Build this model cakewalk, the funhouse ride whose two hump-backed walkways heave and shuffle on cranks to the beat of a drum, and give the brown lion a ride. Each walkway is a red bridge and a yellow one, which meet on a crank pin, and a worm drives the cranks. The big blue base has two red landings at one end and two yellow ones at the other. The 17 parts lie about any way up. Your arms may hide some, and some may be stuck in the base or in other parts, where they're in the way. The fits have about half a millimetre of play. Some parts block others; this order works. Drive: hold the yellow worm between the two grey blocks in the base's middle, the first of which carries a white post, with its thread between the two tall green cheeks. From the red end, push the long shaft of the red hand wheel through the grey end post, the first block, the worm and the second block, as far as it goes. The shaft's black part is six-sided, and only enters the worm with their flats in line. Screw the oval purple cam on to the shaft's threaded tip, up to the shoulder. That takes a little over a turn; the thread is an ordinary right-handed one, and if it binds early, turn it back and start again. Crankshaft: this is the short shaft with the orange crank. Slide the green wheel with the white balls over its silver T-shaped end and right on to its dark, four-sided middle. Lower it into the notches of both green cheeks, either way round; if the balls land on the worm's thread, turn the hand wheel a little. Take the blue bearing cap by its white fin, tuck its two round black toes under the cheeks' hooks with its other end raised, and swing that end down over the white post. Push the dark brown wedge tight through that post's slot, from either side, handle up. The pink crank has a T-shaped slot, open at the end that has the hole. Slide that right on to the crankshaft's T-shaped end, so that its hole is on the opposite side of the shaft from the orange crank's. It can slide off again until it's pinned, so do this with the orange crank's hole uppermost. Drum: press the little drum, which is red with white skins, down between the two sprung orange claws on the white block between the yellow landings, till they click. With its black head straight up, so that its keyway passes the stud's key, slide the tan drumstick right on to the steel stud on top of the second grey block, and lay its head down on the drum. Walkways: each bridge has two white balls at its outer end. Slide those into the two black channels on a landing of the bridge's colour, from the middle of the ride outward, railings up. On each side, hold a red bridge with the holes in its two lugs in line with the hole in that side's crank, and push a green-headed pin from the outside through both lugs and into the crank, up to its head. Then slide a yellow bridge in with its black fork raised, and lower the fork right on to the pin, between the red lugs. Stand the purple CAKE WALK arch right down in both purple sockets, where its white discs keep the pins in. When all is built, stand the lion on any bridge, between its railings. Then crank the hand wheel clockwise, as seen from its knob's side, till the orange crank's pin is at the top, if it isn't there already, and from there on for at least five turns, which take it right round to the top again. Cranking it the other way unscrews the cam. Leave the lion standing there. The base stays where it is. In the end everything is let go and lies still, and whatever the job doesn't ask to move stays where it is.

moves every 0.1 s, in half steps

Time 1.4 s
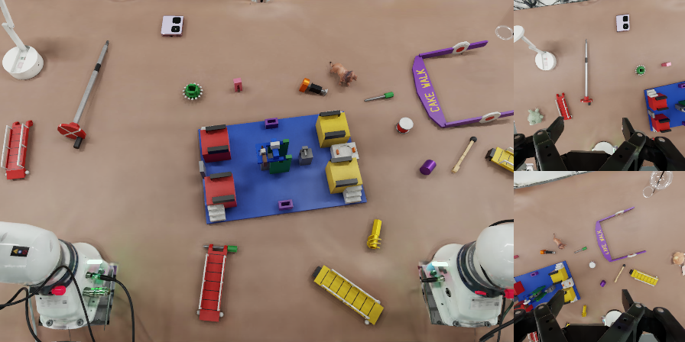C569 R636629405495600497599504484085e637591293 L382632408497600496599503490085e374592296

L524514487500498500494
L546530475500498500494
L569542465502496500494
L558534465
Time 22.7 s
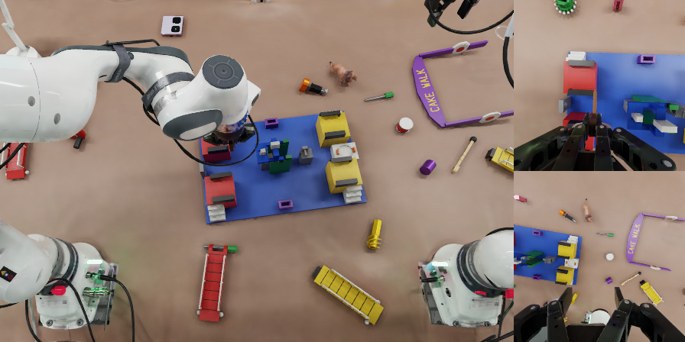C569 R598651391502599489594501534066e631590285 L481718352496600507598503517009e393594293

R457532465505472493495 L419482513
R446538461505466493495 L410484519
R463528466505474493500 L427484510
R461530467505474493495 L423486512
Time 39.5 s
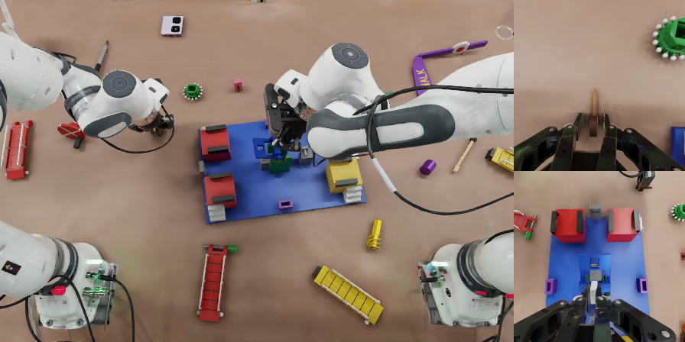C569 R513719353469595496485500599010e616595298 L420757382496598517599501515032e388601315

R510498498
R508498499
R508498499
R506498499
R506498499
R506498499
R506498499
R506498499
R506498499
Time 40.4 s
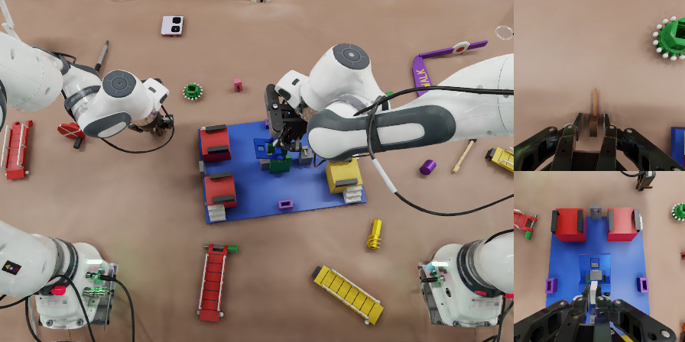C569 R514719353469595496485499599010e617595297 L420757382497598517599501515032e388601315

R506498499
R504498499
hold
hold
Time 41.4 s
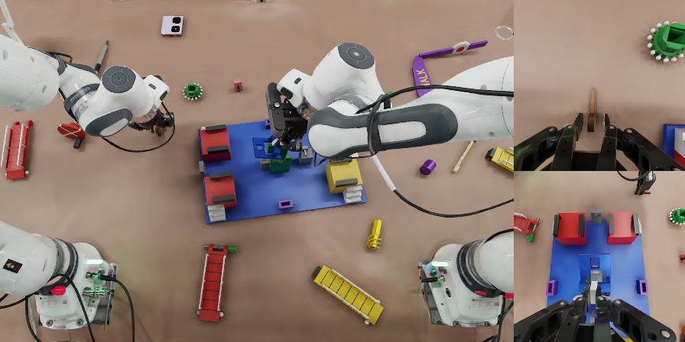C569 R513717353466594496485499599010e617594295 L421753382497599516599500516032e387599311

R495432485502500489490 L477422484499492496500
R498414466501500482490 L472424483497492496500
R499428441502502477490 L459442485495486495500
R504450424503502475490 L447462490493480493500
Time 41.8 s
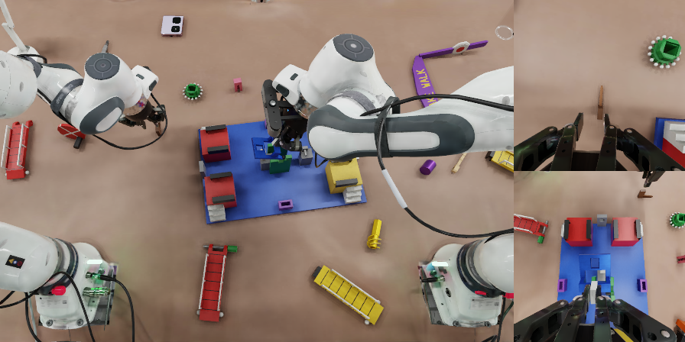C569 R513707347471596496484499599010e619592287 L417743380499599513597498523032e382594302

R510474413503502475490 L438476495490474492500
R511490439503502481490 L453488499493480493500
R517500440503504481490 L453490501493480493500
R521504437505504481490 L451490501492476491500
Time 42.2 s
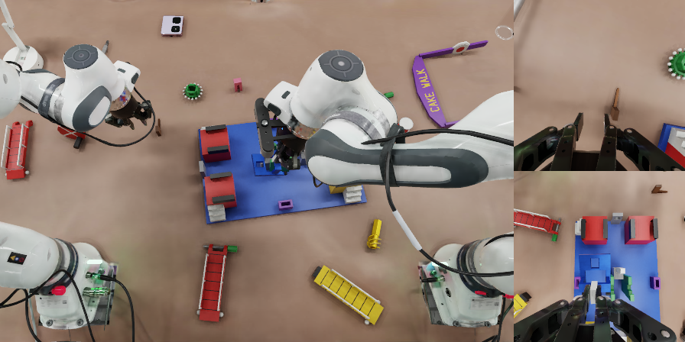C569 R513705335479598496484501599010e620591279 L409741379502600507594496535032e380593298

R522504425504504479490 L443486502490474490500
R518500442505502483490 L454486505493480493500
R519502439507502484490 L450484507493480493500
R521504437507502484490 L449482508492476491500
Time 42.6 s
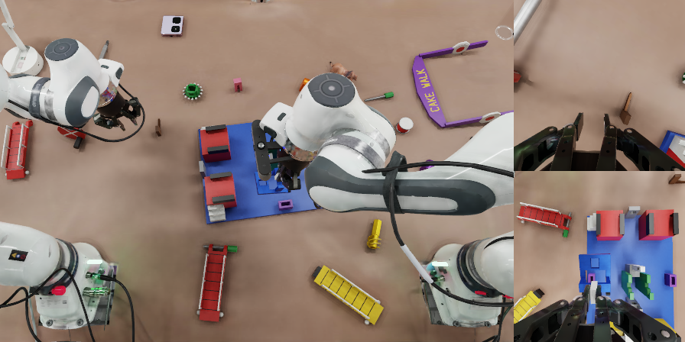C569 R514706323485599496484502599010e620591274 L402741379506600502589494546032e378592297

R520510425507504482490 L441480509490472490500
R516506446507502484490 L452482513495480493500
R516512446507502484490 L450482516493480493500
R516518444507502484490 L450482517492476491500
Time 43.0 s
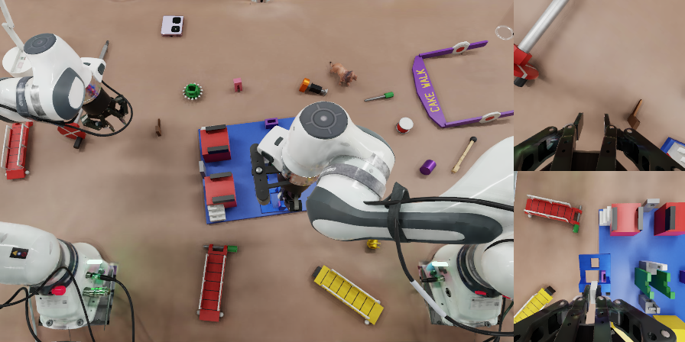C569 R516709312491600497484502599010e621591270 L394739378510599497582493557032e376592296

R516524432507502482490 L442482517490472490500
R513516449506502487490 L453484519493480493500
R509526449506502487490 L449484520493478493500
R509534451506502487490 L447482520490476492500
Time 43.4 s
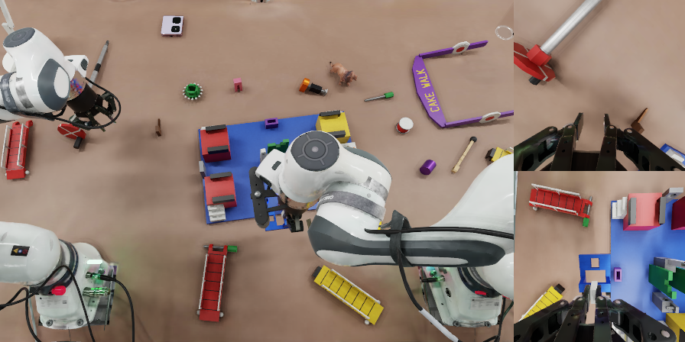C569 R518714303497600498485501599010e621591269 L387738378515599494574493567032e374592296

R507546442505502485490 L439482520490472490500
R499538453504502489490 L449484520493478493500
R493550454500500490490 L445486521493478493500
R486564456498500490490 L444488519490474492500
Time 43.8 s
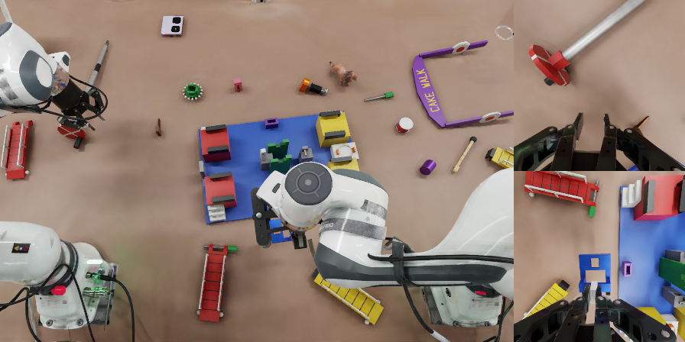C569 R522719296504600503485498599010e620591270 L380736378521597491565494575032e372592296

R483580450498502490490 L436488518488470490500
R475568456493502493490 L447492520493478493500
R474568458491500496490 L433492521488472492500
R471568467491500496490 L422492521486466488500
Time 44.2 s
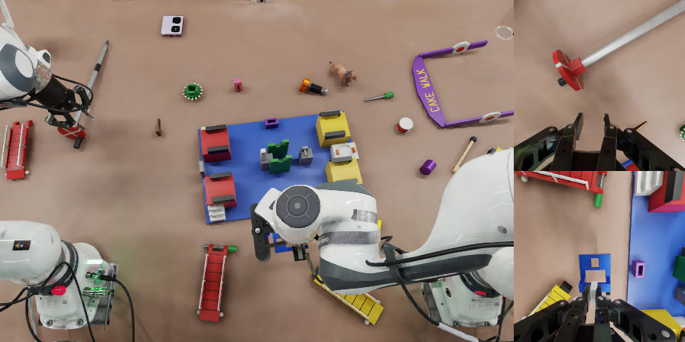C569 R524729291509600504485498599010e615592279 L373734377528595489555494584032e370592296

R471550475493502497490 L433496523486472492500
R469554473493502497490 L417498526484466491500
R467558474495502497490 L413500525482462489500
R466548480 L427504524484468493500
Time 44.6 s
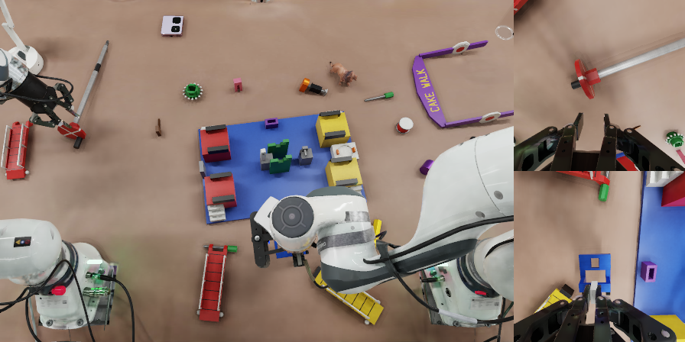C569 R524736289511599503485498599010e611594287 L363731378537592487541496591032e367593298

R466536482 L421504525483466495500
R466522490 L425504524483466495500
R465512496 L427504524483466495500
R465508498 L441506521485474497500
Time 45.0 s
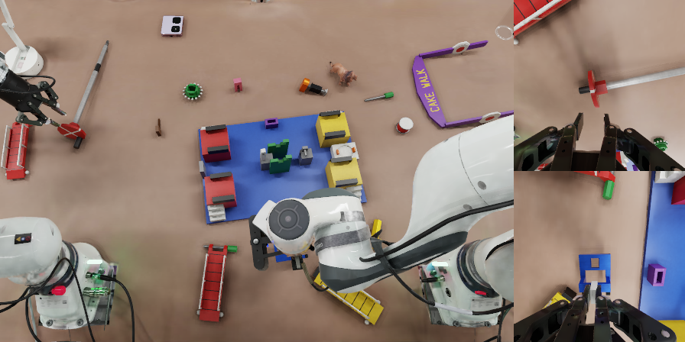C569 R524738287512599502486500599010e608596291 L355730378543589487528500596032e365594301

R467508498 L444508519487478498500
R469510498 L448510518487478498500
R475512495 L450510517488480500500
R484514493 L450510517488480500500
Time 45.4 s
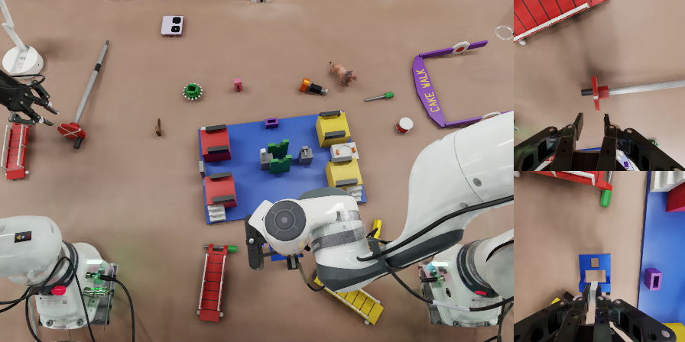C569 R521738287511599502486499599010e607597292 L351729379547587488521503598032e363595303

R491512496 L452510517488482500500
R495510497 L456510514488484502500
R495508497 L456510514488484502500
R497506496 L456510514490484502500
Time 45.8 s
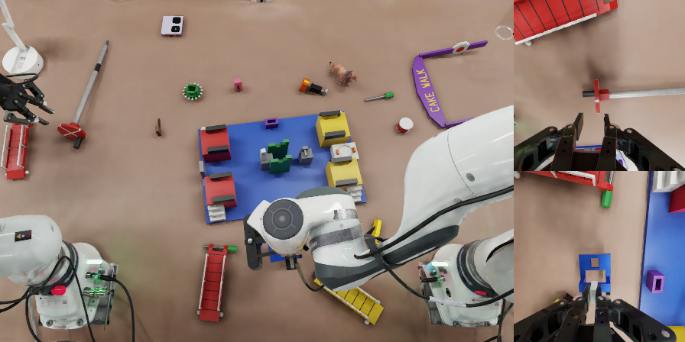C569 R520739287511599501486500599010e606597294 L348729379549586488516505599032e362596305

R498504498 L460510514490486502500
R498504498 L464512513493488503500
R498504498 L470514512493490503500
R498504498 L474514511493492505500
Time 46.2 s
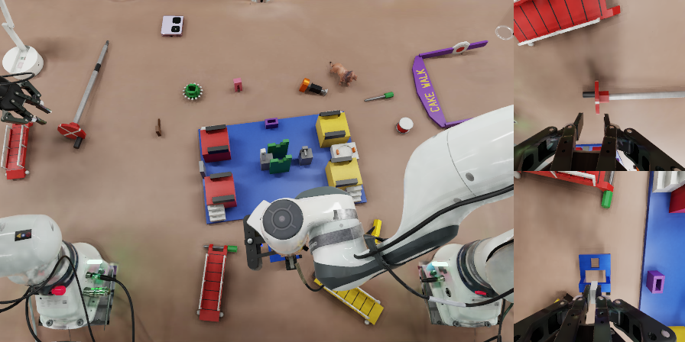C569 R520739287511599501486500599010e606597294 L346728379550586488513506599032e361596305

R498504498 L474514511493492505500
R498504498 L474512511493494505500
L474512511493494505500
L474512511493494505500
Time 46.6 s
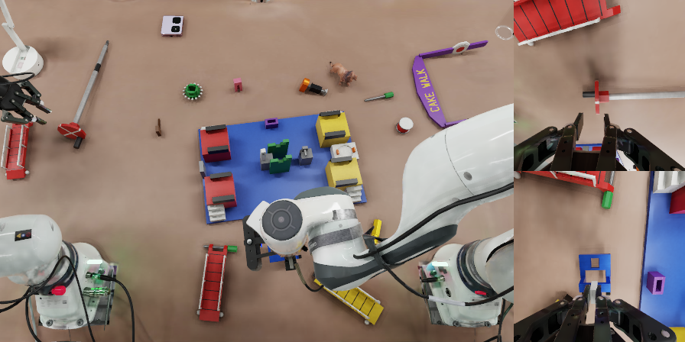C569 R520739287511599501486500599010e605598294 L347728379550586488513506599032e361596306

L474514511493494505500
L474514511493494505500
L477514508493494505500
R502498502 L479512506494496503500
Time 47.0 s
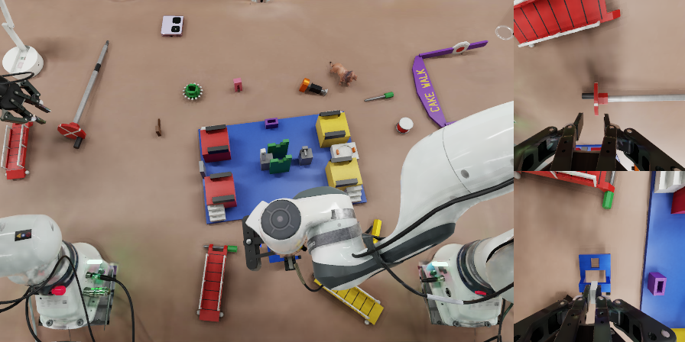C569 R520740287511599501486501599010e605598295 L346729380550586488512507599032e361596307

L481510506494496503500
L483508505494496503500
L483508505495496505500
L483508505495496505500
L483508505497496505500
L483508505497498505500
L483508505497498505500
L483508505497498505500
L483508505497498505500
L483508505497498505500
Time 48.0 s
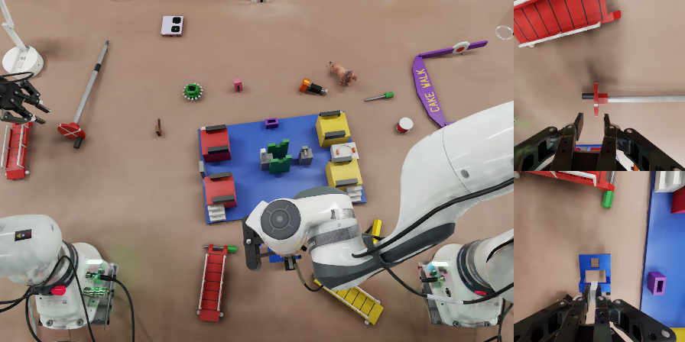C569 R520740287511599501486501599010e605598295 L345729380550586488511507599032e361597307

L485508505497498505500
L486508503
L492506501
L496504499
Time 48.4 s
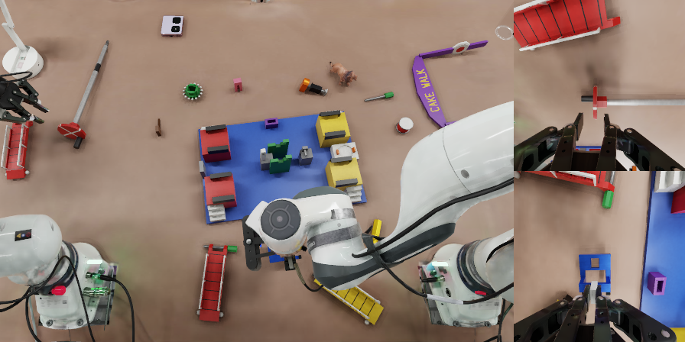C569 R520740287511599501486501599010e605598295 L344730381550586488510508599032e360597308

L498502498
hold
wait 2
L498502498
L496502499
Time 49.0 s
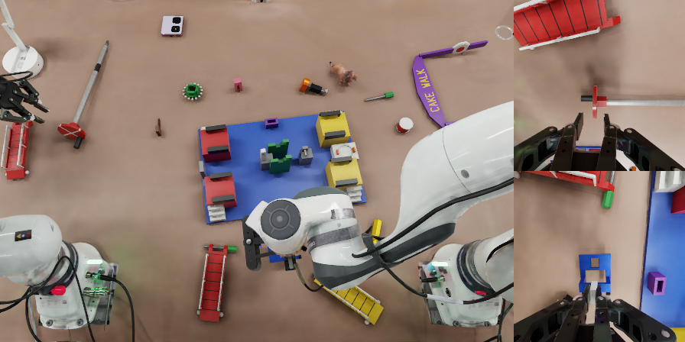C569 R520740287511599501486501599010e605598295 L344730381550586488510508599032e360597308

L495502497
L495502497
L495502497
R502508500 L507522493
R500518500 L519540490
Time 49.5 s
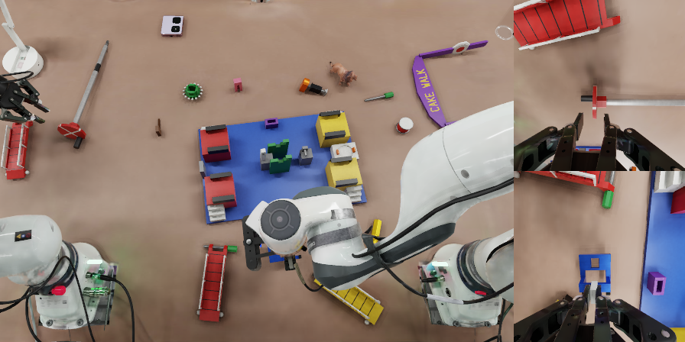C569 R520740287511599502486500599010e605598295 L344730381550586488510508599032e360597309

R502528500 L526552487
R502538498 L530556486
R501536494 L526542489
R500540490492500501490 L527532493
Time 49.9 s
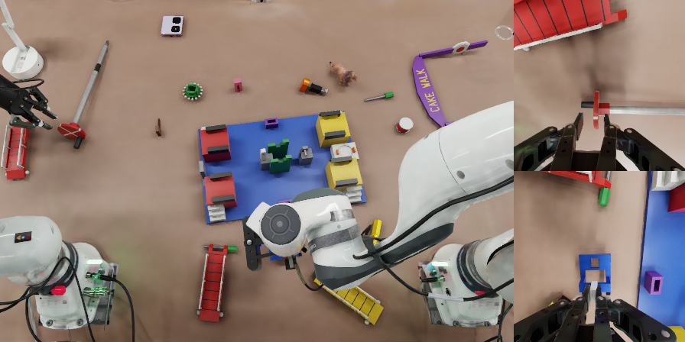C569 R520741288512599504486497599010e604599295 L346737379547587485511511599032e361599312

R498540488492500501490 L526526495
R496534489493500503490 L524518498506498497500
R495534487493502503490 L524520498506498497500
R495530487493502503490 L524520498506498497500
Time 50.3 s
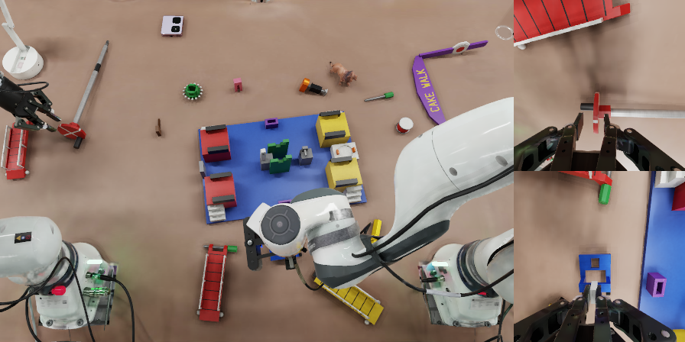C569 R521743288512599504485498599010e603600297 L348740379547587484511512599032e361599313

R495530487493502503490 L524522498507498497500
R496530489492500501490 L524522498507498497500
R496532489492500501490 L524522496507498497500
R495532487492500501490 L524522496507500497500
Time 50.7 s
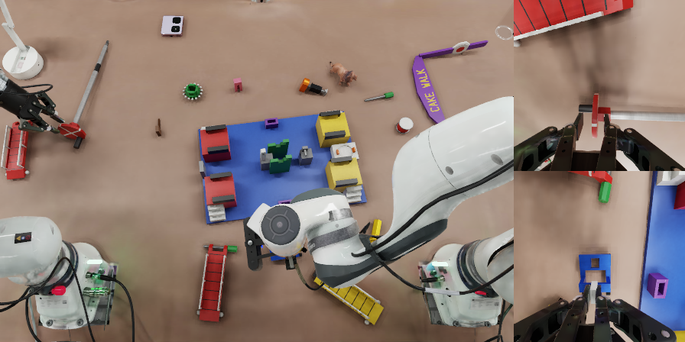C569 R521745288512599504485498599010e602600297 L349742379547587485510512599032e361600314

R493530487493502503490 L522518496507500497500
R492526487493502503490 L518512499507500497500
R492522487493502503490 L516508499507500497500
R493520487493500503490 L514506499507500497500
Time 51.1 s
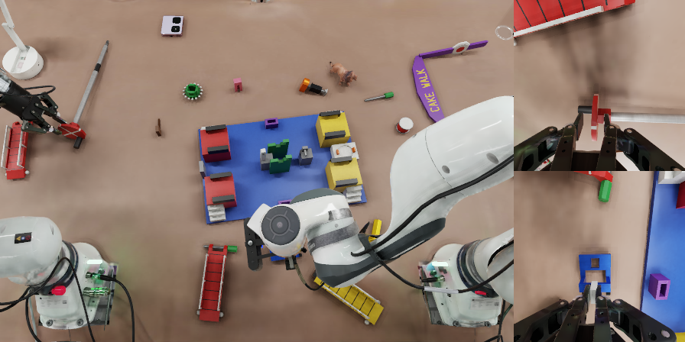C569 R521745288512599504486498599010e602601298 L350744378547587484511512599032e362600315

R493520487493500503490 L514506499507500495500
R493520487493500503490 L514506499507500495500
R494520489493500503490 L514506497507500495500
R494520489494500503490 L514504497507500497500
R498520490494500501490 L514504499507500497500
R498518490 L514504499507500497500
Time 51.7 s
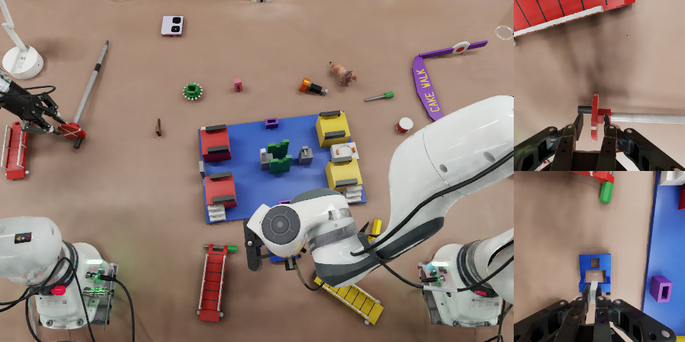C569 R520746288511599503485499599010e601601299 L350744378547587484511512599032e362600315

R496514491 L514504499507500497500
R497514493 L514504497507500495500
R497512493 L514504497507500495500
R497512493 L511504496506500497500
